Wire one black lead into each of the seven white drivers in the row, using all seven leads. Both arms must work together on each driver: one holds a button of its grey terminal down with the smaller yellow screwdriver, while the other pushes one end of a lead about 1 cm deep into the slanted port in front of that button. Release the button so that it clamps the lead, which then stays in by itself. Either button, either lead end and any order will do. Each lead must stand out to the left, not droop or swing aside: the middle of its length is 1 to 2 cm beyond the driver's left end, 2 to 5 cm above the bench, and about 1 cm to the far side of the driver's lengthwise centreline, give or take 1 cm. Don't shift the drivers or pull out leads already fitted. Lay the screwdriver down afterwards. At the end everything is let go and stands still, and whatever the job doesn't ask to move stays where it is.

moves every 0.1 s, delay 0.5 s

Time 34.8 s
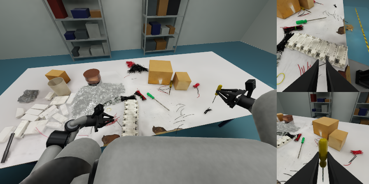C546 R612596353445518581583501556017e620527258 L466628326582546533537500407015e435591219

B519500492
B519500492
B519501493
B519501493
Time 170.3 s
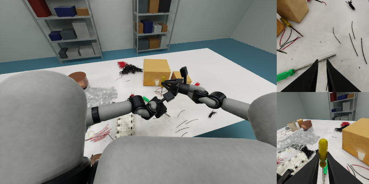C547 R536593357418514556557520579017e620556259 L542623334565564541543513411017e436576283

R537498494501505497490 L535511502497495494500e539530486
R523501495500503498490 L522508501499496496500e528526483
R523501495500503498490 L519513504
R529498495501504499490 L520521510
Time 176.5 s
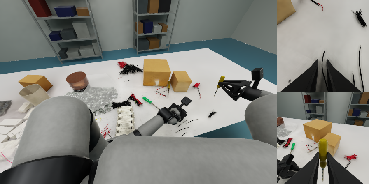C547 R607583346444517581583501556017e618514250 L576642339568559545555500417017e476604269

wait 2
L500502500
L500503500
L500504500
L499503500
L499503500
L499503500
L499503500
L499503499
L499503500
L499503500
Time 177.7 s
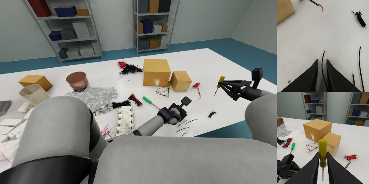C547 R607583346444517581583501556017e618514250 L577642339568558545555500417017e476604269

L499503500
L499503500
L499503500
L499503500
L499503500
L499503500500500500495
L499503500500500500495
L499503499500500500494
L500503498500500500495
L501503497500501500495
L500502497500501500495
L500503498
L500503498
L500503498
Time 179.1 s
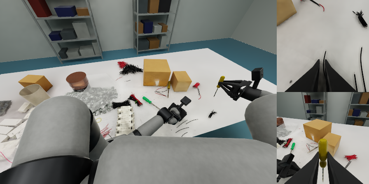C547 R607583346444517581583501556017e618514250 L576642340568558545556500417009e476604269

L500503498
L499498499499500500506
L499495499
L500489499
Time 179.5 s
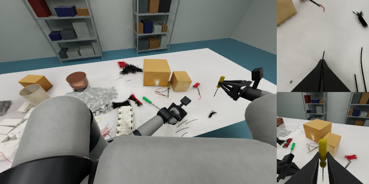C547 R607583346444517581583501556017e618514250 L576642340568558546556500417002e476604269

L501483501
L495476501
L491468500502500498500
L490472500503500498500
L492479501503500498500
L494484501502499498500
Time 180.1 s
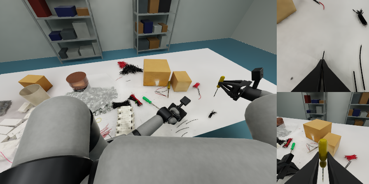C547 R607583346444517581583501556017e618514250 L575642339567560544556499417002e475604268

L496483503503499498500
L496484504503499498500
L496485504503499498500
L497485504502499497500
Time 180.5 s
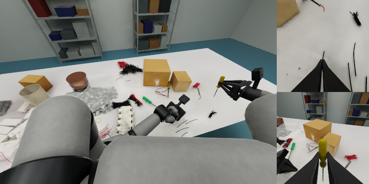C547 R607583346444517581583501556017e618514250 L569636337567561543555499416002e470605267

L497484504502499497500
L499486503502499498500
L500488505503499498500
L502488506503499498500
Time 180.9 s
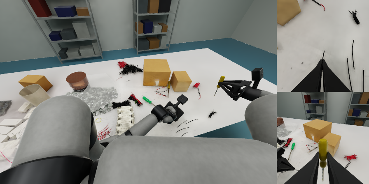C547 R607583346444517581583501556017e618514250 L567635336567561543555499416002e468604267

L503487506503499497500e504503499
L504486507503499497500e505503499
L504487507503499497500
L503491504
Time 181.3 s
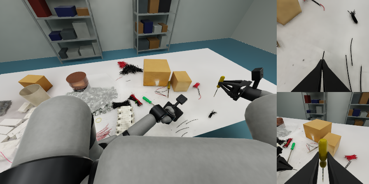C547 R607583346444517581583501556017e618514250 L565634335567561542554499416002e466604266

L501494503
L501497503
L500499502
hold
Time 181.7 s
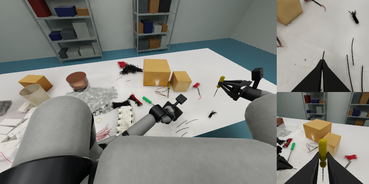C547 R607583346444517581583501556017e618514250 L565633335567560544555500416002e466605266

hold
hold
hold
L493499500500501502500
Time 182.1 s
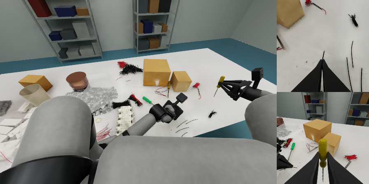C547 R607583346444517581583501556017e618514250 L565631336567559545555500417002e466605266

L486497499501502503500
L473496498503504505500
L464496499504505507500
L464495500504505508500
R494502501 L465497498503506508500
R489502501499499500490 L463499497503506508500
R486503500499498501490 L460500499504505508500
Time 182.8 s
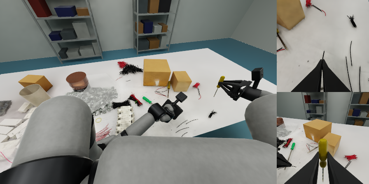C547 R607583346444517581583501556017e618514250 L561628336568559544553503415002e461603266

R491503500 L476501499502503505500
R482504502499497501490 L476502498502504505500
R469506502498496502490 L470501497503506506500e466472504
R461507501498495503490 L459502499504506508500e460463504
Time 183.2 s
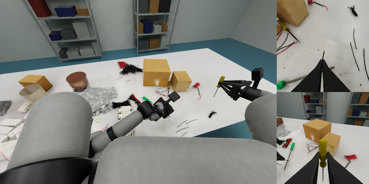C547 R606583346444517581583501556017e618514250 L547626336565563543545513412002e448598268

R475506500498497502490 L472502501503503506500
R476506501498497502490 L476502499503503505500
R469508501498496502490 L472500498503505505500
R460508501498494504490 L461501499504505508500e470459500
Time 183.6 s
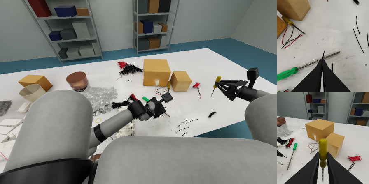C547 R599584346441517579580503559017e618514250 L536625335564566541538519410002e437591268

R472508500498496503490 L471502500503503506500e479465504
R473508500498497502490 L472501500503503506500
R467509500498496502490 L468502499504504506500
R460508500498494504490 L460503498504504508500
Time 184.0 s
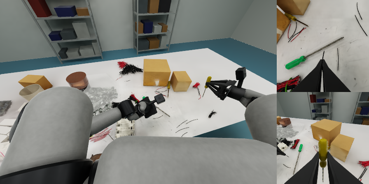C547 R590585347437518576578505563017e619516250 L527626334562568541533525409002e427581268

R472507500498496503490 L472502498502503506500e488466500
R473506500499497502490 L473500501503504506500e491465502
R467507501498496502490 L469501502505504507500
R460508500498495504490 L460504502506503509500
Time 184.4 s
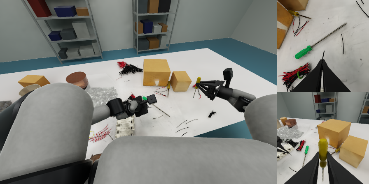C547 R576587348431517571573509568017e620521251 L513625335558570541524533409002e418566268

R472506500499496503490 L471506499503502506500
R472506500498496502490 L473505499504503506500e497476497
R467507500498496502490 L471505499507504508500e498474496
R459505500499495504490 L465502502509503509500
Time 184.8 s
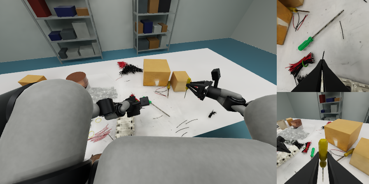C547 R566588348427516567569512572017e622526252 L505624334557572540516538409002e414555267

R471505500499496503490 L474501504506502507500
R473504501499497503490e496521508 L475503502506502507500
R468506501498496502490e494523510 L472504499507504507500
R461503503499495503490 L467505498508504508500
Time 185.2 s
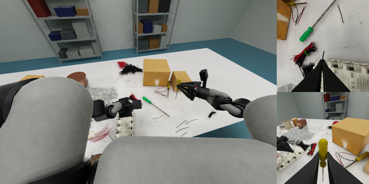C547 R554591349423516562564516575017e623535254 L494626332554574541507545411002e411546264

R473498505501497502490 L473505499505501506500
R473503502499497502490 L476505498505502506500
R469506502499496501490 L473504498507504507500
R462505502499495503490 L467505497508503508500
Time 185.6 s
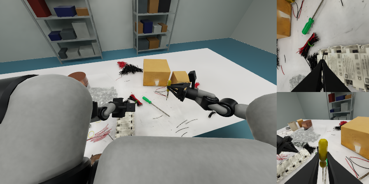C547 R539595348418515555557522579017e622547256 L484625333550574546496555417002e410538262

R472503501499497503490 L475505497505501506500
R473504500499497502490 L481507496503502504500
R468507499499495502490 L482507498504503504500
R462507498498494503490 L477509498505502506500
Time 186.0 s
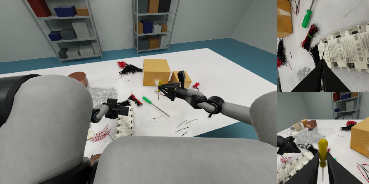C547 R529594349415513551553524582017e619555259 L476625333546573550487561422002e410534259

R472503498499496502490 L483506499504501504500
R472502496499496502490 L493507499
R468507495499495502490 L498510500501500501500
R462510493498494503490 L499512501
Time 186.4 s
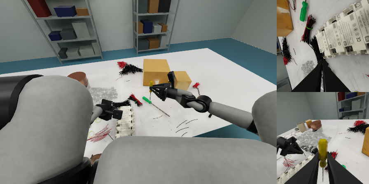C547 R517596349412511546547526584017e615565263 L468626333544572554479566428002e410531258

R472504494499495503490 L499509502
R473504494499495503490 L499507501
R468508493498494502490 L498506501
R461510491497494503490 L499507501
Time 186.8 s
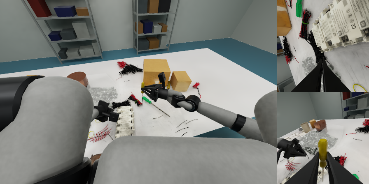C547 R503599349409509540541530586017e608574267 L464629332542572555474568431002e410531257

R471503493499495503490 L498506501
R476505495500496502490 L497504500e503500503
R478510495499496501490 L495503500
R478510494498496502490 L496498505
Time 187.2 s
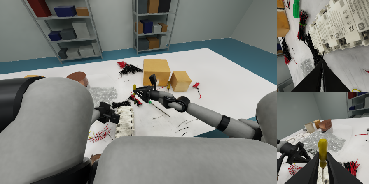C547 R492602347406507534534534588017e601580271 L465631332542572555474568431002e410534258

R480505494499497502490 L497496509504499501500
R487504495 L496499505
R492508496
R495510498 L499502500
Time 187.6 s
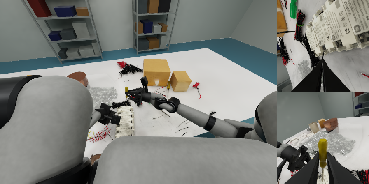C547 R483604345405504529529535589017e594585273 L466634331542574554474566430002e410534259

R495510496
R494507495500498501490
R494507496
R495508497
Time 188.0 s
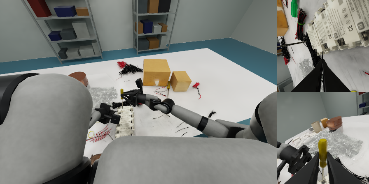C547 R477606344404503526526536590017e590588275 L465633332541572556474568431002e410534259

R496508497
R497505497
R497502497
R498500498e497506496
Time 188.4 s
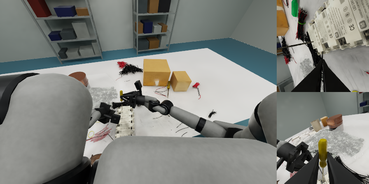C547 R476609344403504526525536590017e588589275 L465632333541572556474568432002e410534259

R498500498
R498501498
R498499499
hold
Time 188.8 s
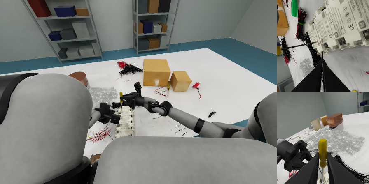C547 R475611344403504526525537590017e587590274 L465632333540572556474568432002e410534259

hold
hold
hold
hold
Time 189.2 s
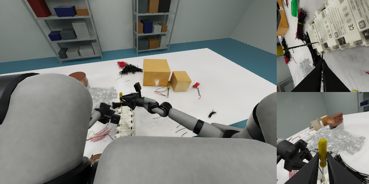C547 R475612343403503525525537590017e587591273 L465633333540572556474568432002e410534259

R499504500 L500502498
R497506500 L500502496
R496508500 L501502495
R497510499 L502502495
R497509499 L501503495
R498505500 L502502496
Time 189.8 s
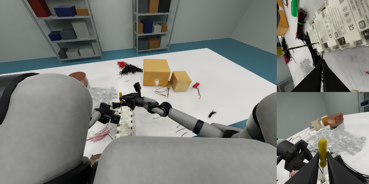C547 R474611343403503525524537590017e586591273 L465633333540572556474568432002e410534259

R500503500 L502501497
L502501498
R500502500 L502501498
R500502500 L502500498
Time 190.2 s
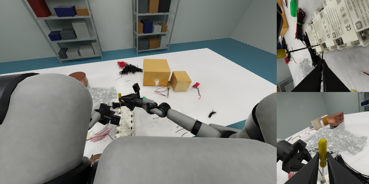C547 R473614343403503525524537590017e585592273 L465633332540572557474568432002e410534259

R500502500
R501502500
R500502500 L500502499
R500502499 L501502499
R500502499
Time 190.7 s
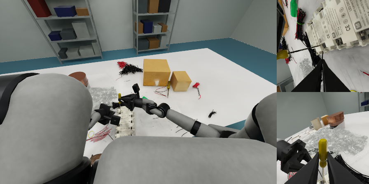C547 R473614343403503525524537590017e585592273 L465633332540572557474569432002e410534259

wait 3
R501502500 L500503501
R501504499 L499504502
R501504499 L498504502
R500503499 L498503501
R500502499 L498503502
L497502502
L498502501
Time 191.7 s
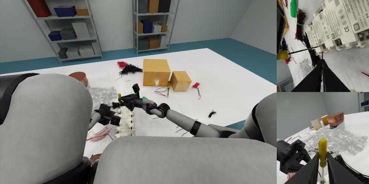C547 R473614343403502525524536590017e585592273 L465633331540572557474568432002e410534259

L498502501
L499502500
hold
hold
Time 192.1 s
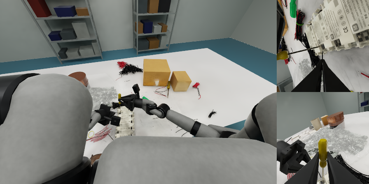C547 R473614343403502525524537590017e584593273 L465634331540572556474568432002e410534259

hold
R500502500 L501501501
R501504500 L502501502
R501507500 L501501501
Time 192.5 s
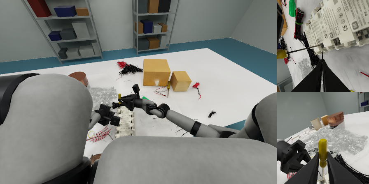C547 R473614343403502525524536590017e584593273 L465634331540572556474568432002e410535259

R501509501
R501506501
R501506501
R501505501
R502505501
R502505501
R501505501
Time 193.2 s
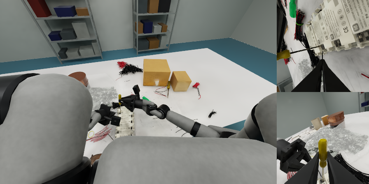C547 R473616342403502525524536590017e584593273 L465634331540572556474568432002e410535259

R501504501
R501505500
R501504500
R500503500
R500502500
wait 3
R500503500 L502504501
R501504500 L503506501
R501504500 L503506500
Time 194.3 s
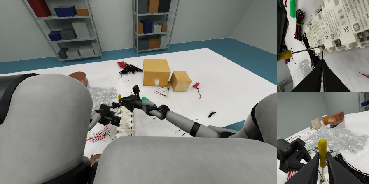C547 R473616342403502525524537590017e584593273 L465634331541572557474568432002e410535259

R501504500 L501504499
R501504500 L499503499
R501504500 L499503499
R501504500 L499503499
R501504501 L499503499
R501503501 L499503499
R501503500 L500502499
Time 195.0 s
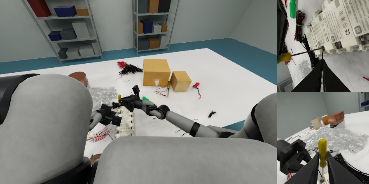C547 R473616342403502525524537590017e584593273 L466634332541572557474569432002e410536259

R501503500
R501503500
R501503500
R501503500
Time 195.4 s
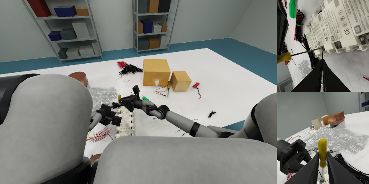C547 R472616342403501525523536590017e584593273 L466635332541572557474569432002e410536259

R501503500
R501503500 L501502499
R501503500 L502503499
R500503500 L502503499
R500503500 L502502499
R500503500
R501502500
R501503500
R501503500
R501502500
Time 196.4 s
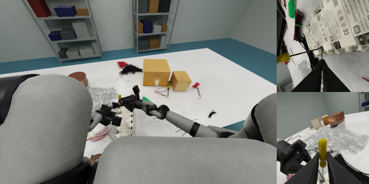C547 R472616342403502524523536590017e584593273 L466635331540572557474569432002e410537259

R501502500
R501503500
R501502500
R501502500
R501502500
R501503500
R501503500 L502502500
R500503500 L503504500
R500502500 L504504499
R501502500 L506504499
R501502500 L506503498499500504500
R501502500 L506503498498500509500
R500502500 L505502497497499512500
R500502500 L505501497497499512500
R500502500 L506501497498500512500
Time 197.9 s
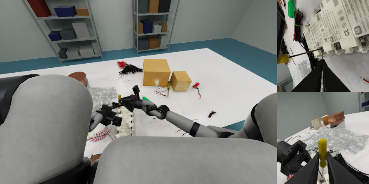C547 R473616342403502524523536590017e584593273 L466636332540572557473569433002e410537260

R500502500 L506500497498500512500
R500502500 L506500497498499511500
R500502500 L505500497498499511500
R500502500 L505501498498500506500
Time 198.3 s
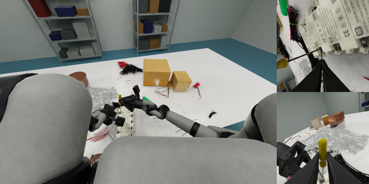C547 R473616343403502525524536590017e584593273 L467636332526577558464563431002e411538260

R500502500 L505502497
R500502500 L503502498
R500502500 L503502498
R500502500 L503502498
